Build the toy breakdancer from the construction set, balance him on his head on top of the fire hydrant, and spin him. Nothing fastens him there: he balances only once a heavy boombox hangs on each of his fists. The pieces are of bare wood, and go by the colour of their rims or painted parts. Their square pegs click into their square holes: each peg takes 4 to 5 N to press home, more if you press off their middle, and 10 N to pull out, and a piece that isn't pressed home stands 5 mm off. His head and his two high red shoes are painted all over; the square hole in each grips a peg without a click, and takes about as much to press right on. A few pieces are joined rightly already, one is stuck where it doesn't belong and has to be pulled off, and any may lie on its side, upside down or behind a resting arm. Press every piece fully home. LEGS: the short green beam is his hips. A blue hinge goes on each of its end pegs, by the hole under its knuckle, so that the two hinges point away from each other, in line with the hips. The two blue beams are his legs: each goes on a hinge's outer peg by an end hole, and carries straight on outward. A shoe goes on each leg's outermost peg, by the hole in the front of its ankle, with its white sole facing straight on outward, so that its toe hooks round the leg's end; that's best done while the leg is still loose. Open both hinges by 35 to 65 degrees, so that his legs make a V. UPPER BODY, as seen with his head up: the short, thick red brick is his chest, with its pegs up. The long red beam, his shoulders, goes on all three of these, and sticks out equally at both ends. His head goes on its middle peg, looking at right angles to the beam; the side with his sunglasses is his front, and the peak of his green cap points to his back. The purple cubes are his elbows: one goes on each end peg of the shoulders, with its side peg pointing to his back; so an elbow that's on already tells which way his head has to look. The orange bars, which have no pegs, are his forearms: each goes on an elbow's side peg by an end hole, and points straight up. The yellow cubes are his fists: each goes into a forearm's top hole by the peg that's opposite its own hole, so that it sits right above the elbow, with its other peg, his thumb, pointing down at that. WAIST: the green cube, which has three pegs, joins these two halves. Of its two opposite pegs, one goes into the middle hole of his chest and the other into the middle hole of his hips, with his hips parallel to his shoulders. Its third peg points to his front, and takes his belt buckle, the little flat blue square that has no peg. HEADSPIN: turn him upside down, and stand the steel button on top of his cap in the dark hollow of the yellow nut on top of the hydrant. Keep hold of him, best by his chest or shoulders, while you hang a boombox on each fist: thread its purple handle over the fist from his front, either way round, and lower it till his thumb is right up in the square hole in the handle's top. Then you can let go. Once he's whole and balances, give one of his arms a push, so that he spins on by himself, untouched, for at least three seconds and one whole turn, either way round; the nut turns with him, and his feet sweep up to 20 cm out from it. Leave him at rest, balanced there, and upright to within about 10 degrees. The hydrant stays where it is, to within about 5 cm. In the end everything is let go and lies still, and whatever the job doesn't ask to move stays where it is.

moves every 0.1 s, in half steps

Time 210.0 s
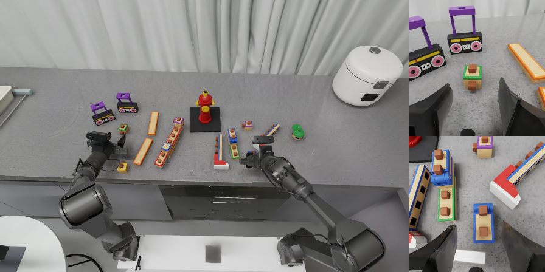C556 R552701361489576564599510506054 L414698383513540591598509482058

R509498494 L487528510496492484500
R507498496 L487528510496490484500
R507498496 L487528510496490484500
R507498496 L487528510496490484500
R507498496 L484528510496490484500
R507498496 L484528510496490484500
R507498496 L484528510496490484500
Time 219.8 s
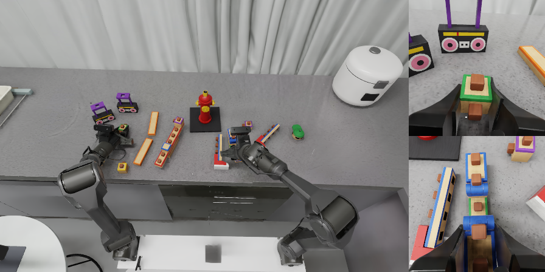C556 R535703368491583555599504510031 L415708399518541590598498481031

R496496501
R497496500
R497494500
R496496501
R497496500
R497494500
R496496501
R496496501
R497496500
R497494500
R496494501
R497496500
R497494500
R496494501
R497496500
R497494500
R496494501
R496496501
R497494500
R497494500
R496496501
R496494501
R496502501501498499490
R496508501500498497490
R497510503
R497510503500498497490
R497510503499498496490
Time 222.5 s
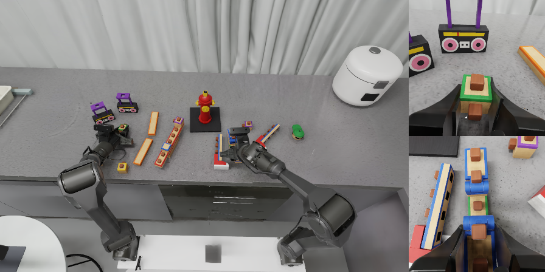C556 R535705368492584553599503510031 L415708399518541590598498481031

R496510504
R497508503
hold
R497498503
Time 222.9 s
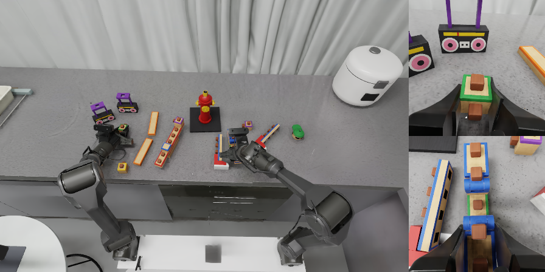C556 R535707369493585552599502510031 L415708399518541590598498481031

R497496503
R497496503
R497496503
R499494501
R499494501
R499496501
R499496501
R497496500
R497496500
R497496500
R497496500
R497496500
R499496501
hold
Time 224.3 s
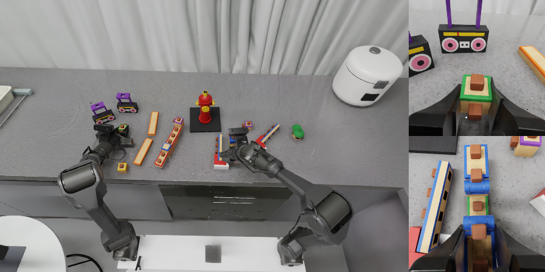C556 R535707369493585553599502510031 L415708399518541590598498481031

hold
R499502499499500499490
R499508499
R501510499
R501512499497500497490
R501510499
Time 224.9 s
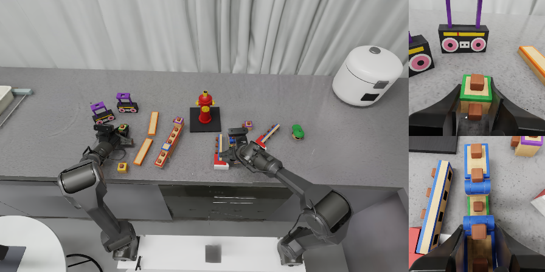C556 R535708369493585552599501510031 L415708399518541590598498481031

R501508499
R501506499
R501506499
R500506497
R500506497
R501506499
R501506499
R501506499
R501506499
R501506499
R501506499
R500506497
R500506497
R501506499
R501506499
R501506499
R501506499
R503506497
R503506497
R500506497
R500506497
R501506496
R503506497
R503506497
R503494497501500501490
R501482496503500503490
R501476496504500504490
R502470493507500504490
R502468493508500506490
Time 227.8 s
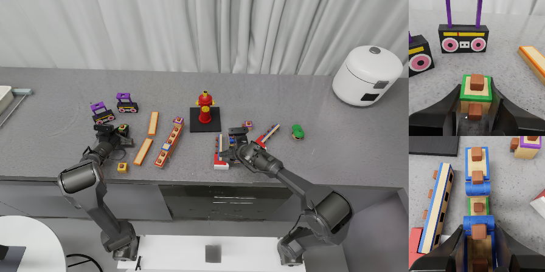C556 R535706369492584554599502511031 L415708399518541590598498481031

R502468493506500506490
R503478494
R503484494
R501486496
